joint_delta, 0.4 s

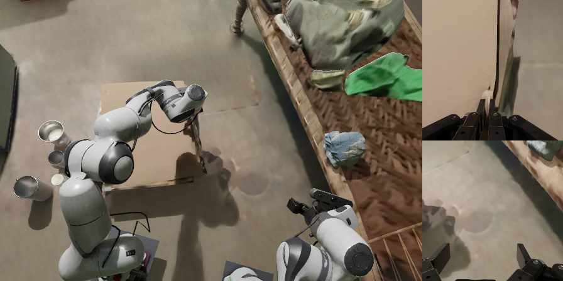R joints -5 -63 -7 -162 -1 125 -8, 343 -335 488, 45 1 -89, -3 -100 -3, 88. L joints 27 45 -41 -98 51 134 -68, 701 197 188, 18 12 -98, 47 -89 -2, 9. Camera 140 50 1373, 36 0 -93, 26 -96 10

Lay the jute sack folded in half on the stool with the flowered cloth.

R500500500500500500500501 L499503500500501507498491
